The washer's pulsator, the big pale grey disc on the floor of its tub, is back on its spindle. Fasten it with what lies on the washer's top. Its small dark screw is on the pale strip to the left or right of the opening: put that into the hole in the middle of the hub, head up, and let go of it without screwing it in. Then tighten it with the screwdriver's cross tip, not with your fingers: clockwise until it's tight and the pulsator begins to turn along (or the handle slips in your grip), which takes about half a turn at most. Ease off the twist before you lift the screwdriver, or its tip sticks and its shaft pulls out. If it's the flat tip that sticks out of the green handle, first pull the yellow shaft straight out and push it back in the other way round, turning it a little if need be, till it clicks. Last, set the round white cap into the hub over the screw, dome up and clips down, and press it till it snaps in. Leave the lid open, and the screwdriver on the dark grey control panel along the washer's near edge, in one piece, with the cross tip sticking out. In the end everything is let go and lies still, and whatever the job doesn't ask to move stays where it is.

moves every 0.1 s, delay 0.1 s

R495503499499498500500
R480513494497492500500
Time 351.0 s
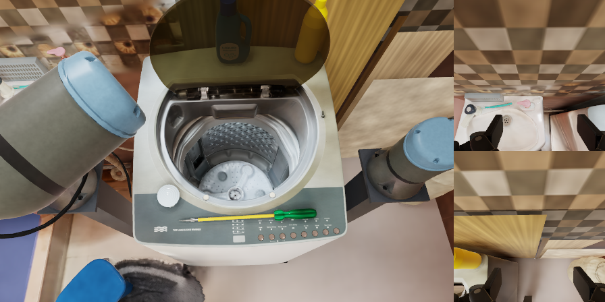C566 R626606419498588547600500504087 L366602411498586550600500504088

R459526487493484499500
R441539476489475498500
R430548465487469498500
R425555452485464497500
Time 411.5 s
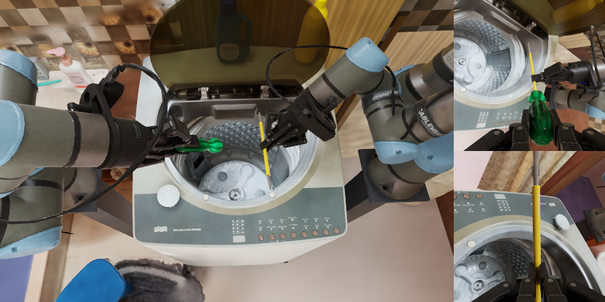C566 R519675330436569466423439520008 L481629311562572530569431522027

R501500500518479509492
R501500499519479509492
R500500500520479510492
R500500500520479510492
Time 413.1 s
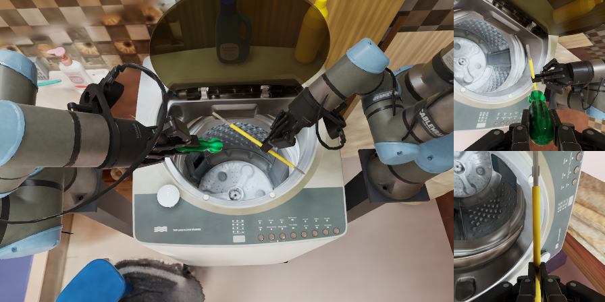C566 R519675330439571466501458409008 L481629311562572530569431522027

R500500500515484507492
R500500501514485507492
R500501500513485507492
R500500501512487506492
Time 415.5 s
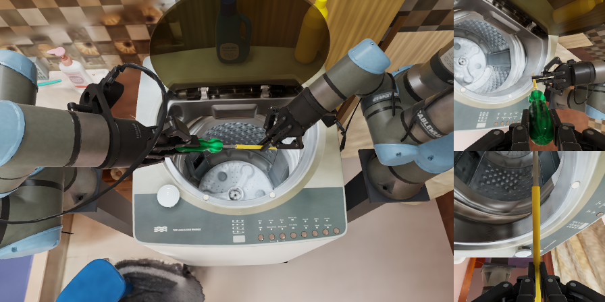C566 R517673329436569467545499411008 L481629311562572530569431522027

hold
R499499501
R498498501
R498497501
R498498500
R498498500
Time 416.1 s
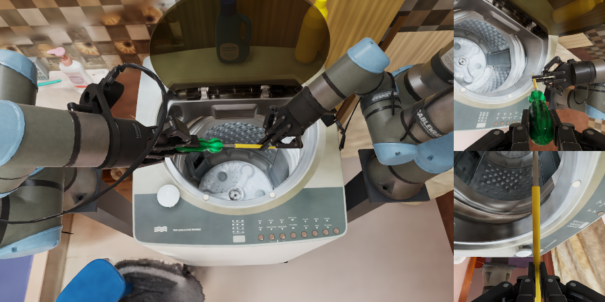C566 R517673330436569467545499411008 L481629311562572530569431522027

R498498499
R499498499
R499498499
R498498499
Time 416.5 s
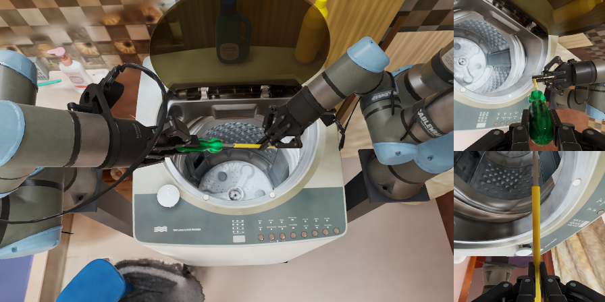C566 R517672329436569467545499411008 L481629311562572530569431522027

R498498499
R498498499
hold
hold
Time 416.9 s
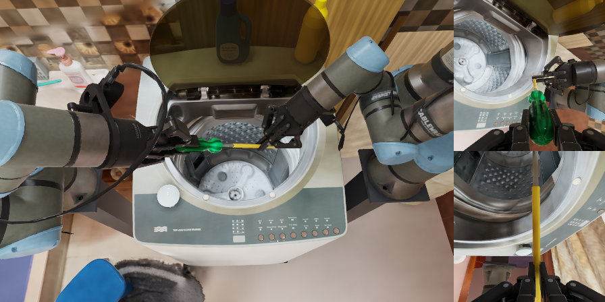C566 R516672329436569467545499411008 L481629311562572530569431522027

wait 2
R497497499 L500500500497496498490
R495494498 L500500500494492497490
R495494498 L500500500493491497490
R495494498 L500501500493492497490
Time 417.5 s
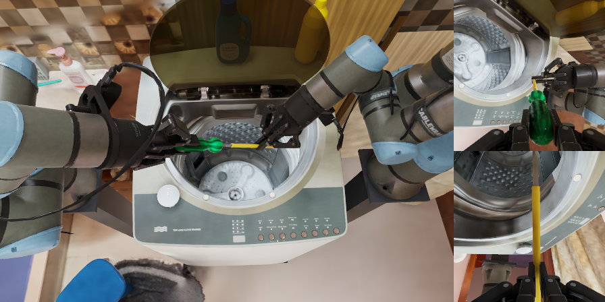C566 R515670329436569467545499411008 L481629311562572531565430531027

R495495498 L500500500493492497490
R495494497 L501500500493492497490
R497496498 L500500500495494498490
R497496498 L501500500498497499490
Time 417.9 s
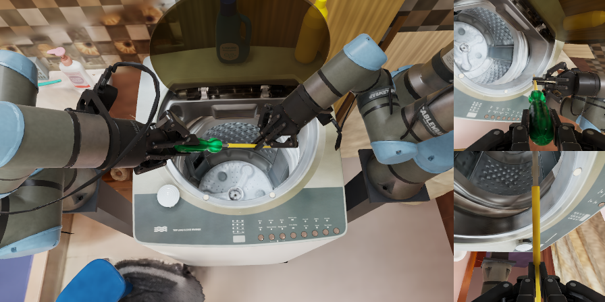C566 R513668328436569467545499411008 L481629311562572531559431542027

R497496499
R496496498
R497496499
R497497498
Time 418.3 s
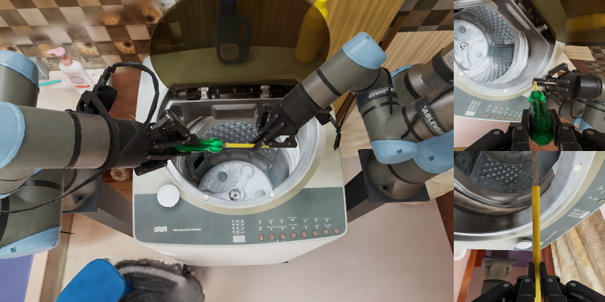C566 R512667327436569467545499411008 L481629311562572531558431543027

R498498499
R498498499
R498498500
R498498499
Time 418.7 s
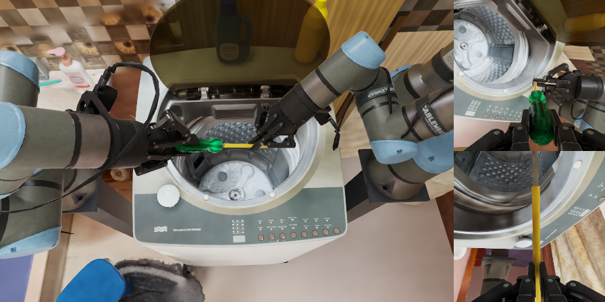C566 R511666327436569467545499411008 L481629311562572531558431543027

R498498499
R498498499
R498498499
R499498499
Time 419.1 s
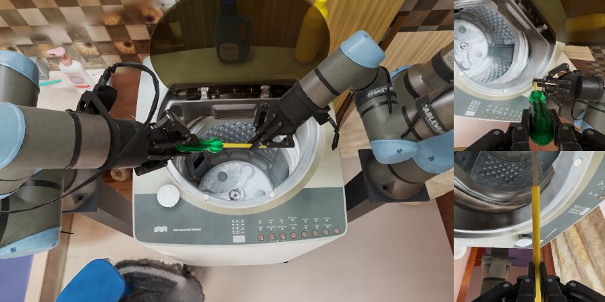C566 R510665327436569467545499411008 L481629311562572531558431543027

R499499499
R499499500
R498499500
R498498500
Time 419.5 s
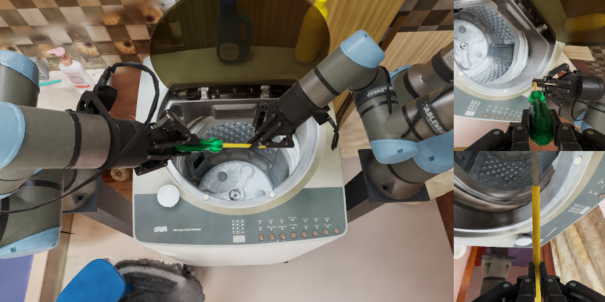C566 R510664326436569467545499411008 L481629311562572531558431543027

R498498499
R499498499
hold
hold
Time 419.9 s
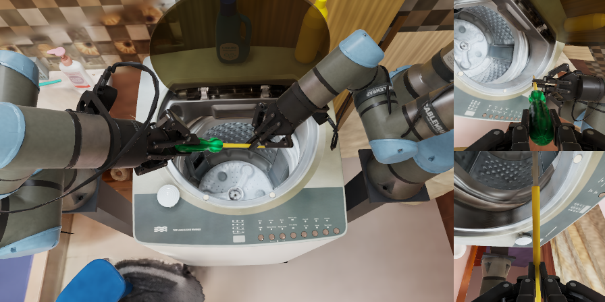C566 R510664326436569467545499411008 L481629311562572531558431543027

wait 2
R499499500
R498498500
R498498500
R498497499
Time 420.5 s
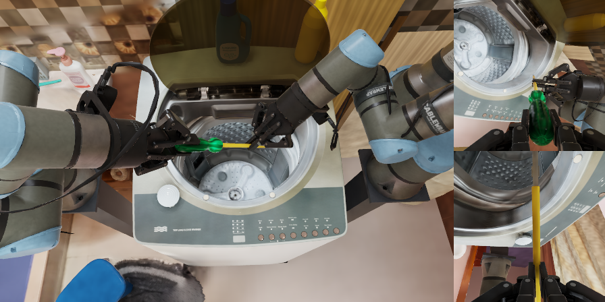C566 R509664326436569467545499411008 L481629311562572531558431543027

R499498499
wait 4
R499498500
R498498500
R498498499
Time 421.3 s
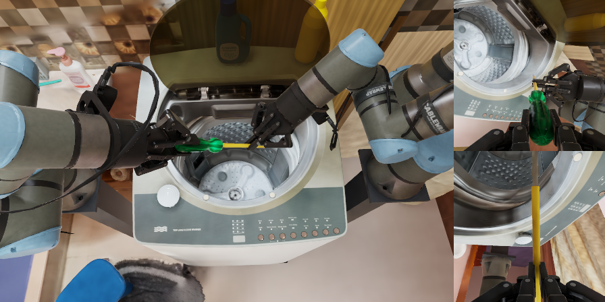C566 R509663326435569467545499411008 L481629311562572531558431543027

R499500500
R499499500
hold
hold
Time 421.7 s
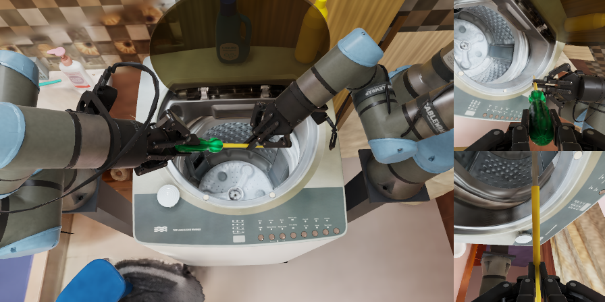C566 R508663326436569467545499411008 L481629311562572531558431543027

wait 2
R499499499
R499498499
R499498499
R499498500
